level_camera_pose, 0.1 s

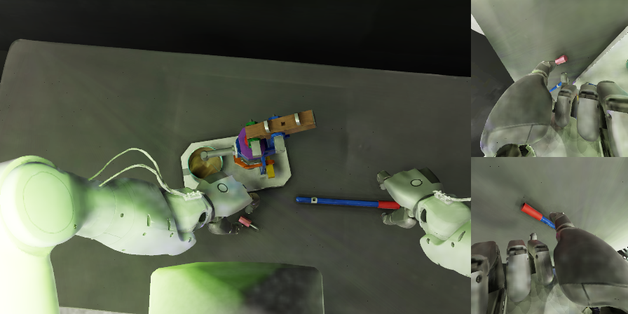R 319 1003 201, 0 100 0, -6 0 -100, 50, tips -56 -60 202, -53 -120 201, -29 -74 101, -9 -77 96, 10 -85 87. L 16 1012 169, 21 97 -13, 51 0 86, 25, tips -44 79 195, -44 112 194, -23 80 98, -2 81 92, 15 86 84. Camera 1053, 0 96 28, 100 0 0
R580751300500600500494500400050t500500500i500500500m500500500r500500500l500500500 L504753292521597487551500586025t500500500i500500500m500500500r500500500l500500500

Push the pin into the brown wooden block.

R580751300500600500494500400052t500499500 L505758292522597486552501585028t500501500
